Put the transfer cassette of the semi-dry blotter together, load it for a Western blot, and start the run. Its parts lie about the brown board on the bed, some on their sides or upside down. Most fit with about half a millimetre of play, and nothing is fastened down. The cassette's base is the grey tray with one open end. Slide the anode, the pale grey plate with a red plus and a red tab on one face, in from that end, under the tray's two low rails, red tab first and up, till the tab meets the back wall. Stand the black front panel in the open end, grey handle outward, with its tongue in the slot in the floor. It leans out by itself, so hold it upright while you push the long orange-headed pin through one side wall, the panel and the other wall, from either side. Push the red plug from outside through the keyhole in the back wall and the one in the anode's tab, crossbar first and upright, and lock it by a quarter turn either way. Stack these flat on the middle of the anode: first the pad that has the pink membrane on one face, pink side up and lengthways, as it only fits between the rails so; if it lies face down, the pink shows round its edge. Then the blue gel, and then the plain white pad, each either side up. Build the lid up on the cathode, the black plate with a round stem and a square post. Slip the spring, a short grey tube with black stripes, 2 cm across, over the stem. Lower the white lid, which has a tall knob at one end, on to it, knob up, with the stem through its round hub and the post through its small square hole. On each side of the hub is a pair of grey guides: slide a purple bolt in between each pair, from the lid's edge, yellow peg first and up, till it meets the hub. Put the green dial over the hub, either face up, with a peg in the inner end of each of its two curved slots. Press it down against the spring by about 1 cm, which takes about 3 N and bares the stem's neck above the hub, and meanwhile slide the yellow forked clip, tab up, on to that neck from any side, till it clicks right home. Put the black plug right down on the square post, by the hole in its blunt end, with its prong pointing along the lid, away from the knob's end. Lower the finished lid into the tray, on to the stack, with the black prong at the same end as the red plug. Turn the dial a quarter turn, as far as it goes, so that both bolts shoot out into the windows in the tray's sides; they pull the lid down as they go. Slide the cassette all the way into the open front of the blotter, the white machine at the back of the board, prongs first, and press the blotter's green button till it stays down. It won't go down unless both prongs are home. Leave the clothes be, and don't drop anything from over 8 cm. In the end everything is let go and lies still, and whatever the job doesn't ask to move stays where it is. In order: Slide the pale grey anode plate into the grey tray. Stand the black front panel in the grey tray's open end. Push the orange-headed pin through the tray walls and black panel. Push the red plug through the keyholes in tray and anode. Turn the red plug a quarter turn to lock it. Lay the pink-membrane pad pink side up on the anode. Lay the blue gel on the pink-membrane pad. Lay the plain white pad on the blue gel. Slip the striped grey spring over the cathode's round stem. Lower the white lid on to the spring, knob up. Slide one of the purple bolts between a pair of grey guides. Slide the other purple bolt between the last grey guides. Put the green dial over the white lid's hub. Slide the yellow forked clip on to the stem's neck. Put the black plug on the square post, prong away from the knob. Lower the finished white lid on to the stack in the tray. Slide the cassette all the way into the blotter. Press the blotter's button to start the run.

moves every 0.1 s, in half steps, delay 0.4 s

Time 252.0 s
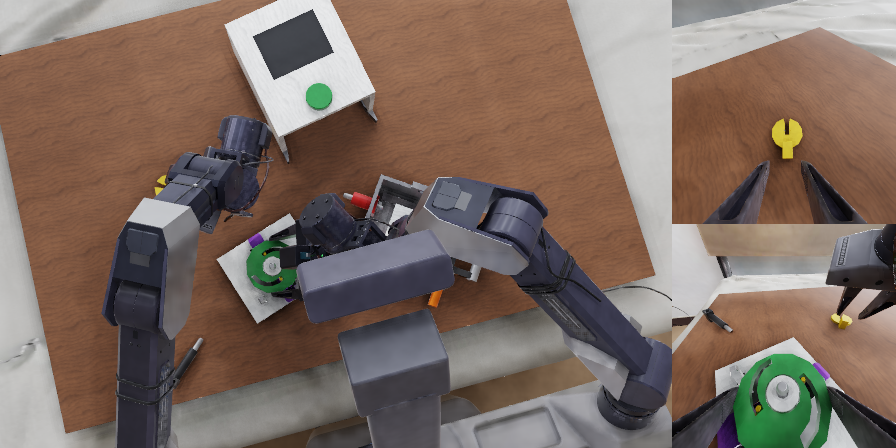C582 R478821277429570497495499600080 L446819307452586515530500595031

L488518499
L488518499
L492514498
L490514497
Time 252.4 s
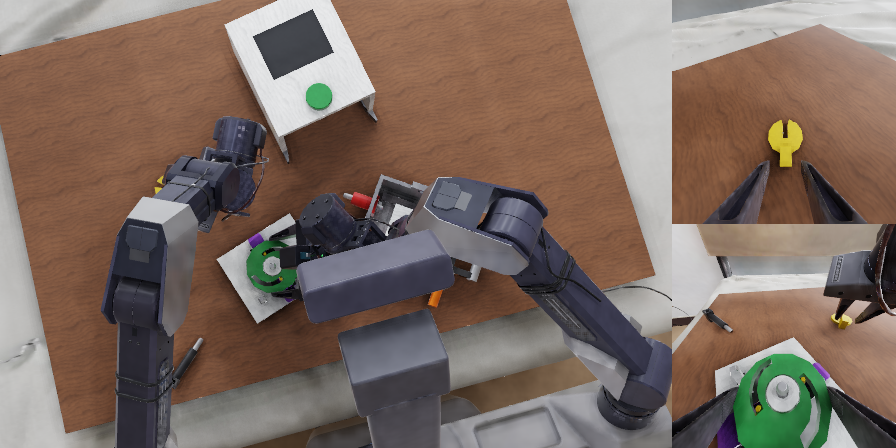C582 R478821277429570497495499600080 L444823307452586516530500595031

L490514499
L490512499
L494508498
L496504499
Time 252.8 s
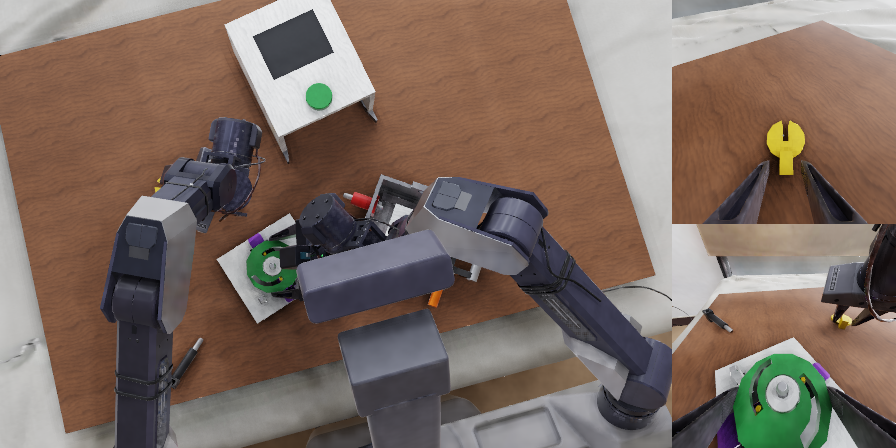C582 R478821277429570497495499600080 L443825308452586516530500595031

hold
hold
L498500499498500499469
L498500499500500500469
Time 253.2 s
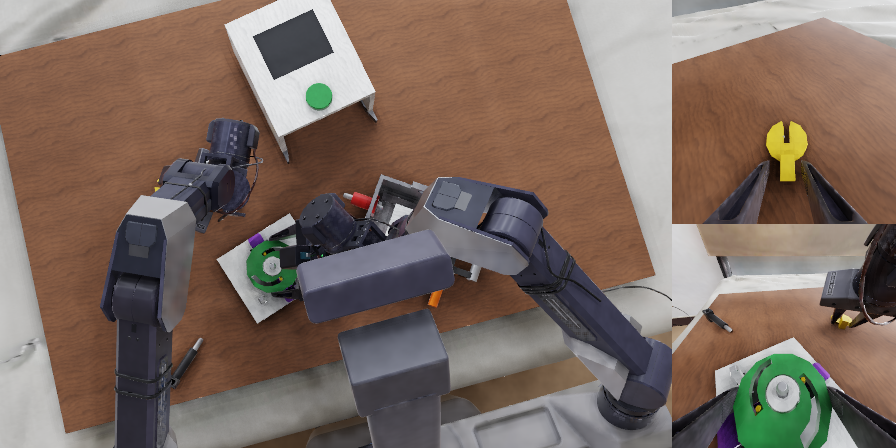C582 R478821277429570497495499600080 L442827308452586515530500595031

L499500498500500500484
L498500499500500500489
L500500500500500500489
L500500500500500500489
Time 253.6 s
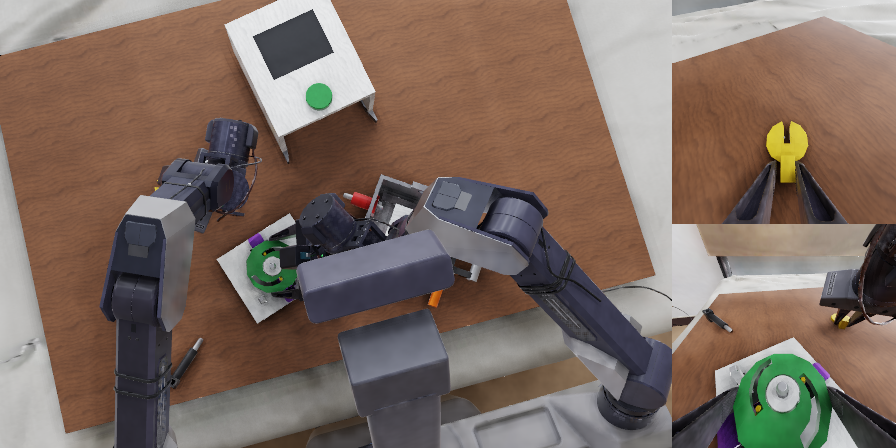C582 R478821277429570497495499600080 L442827308452586515530500595012

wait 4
L502478501
L505456503500502500490
L507458504502516501490
L507468506504528499490
L510476494502536499490
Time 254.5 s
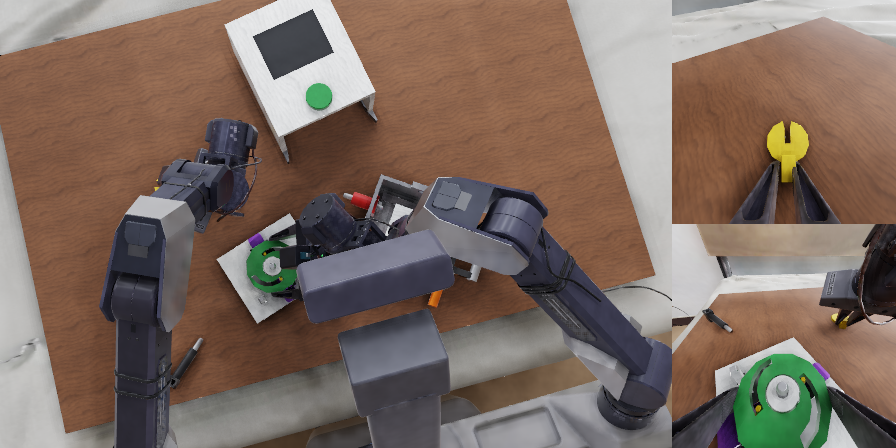C582 R478821277429570497495499600080 L442827307452586515531501595012

L508476492502536499490
L511472489505536497490
L514472487505538497490
L515474481502538499490
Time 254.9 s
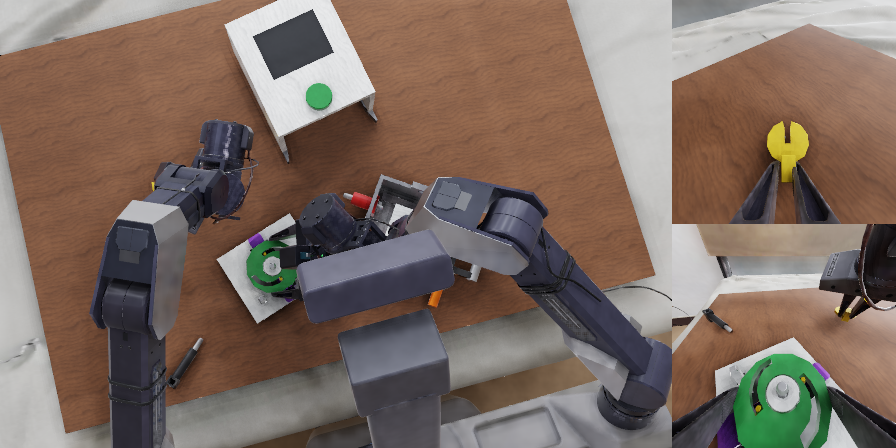C582 R478821277429570497495499600080 L442822307454586520544502590012

L516476479504536499490
L519476476504536499490
L520478472502538499490
L522478473502538499490
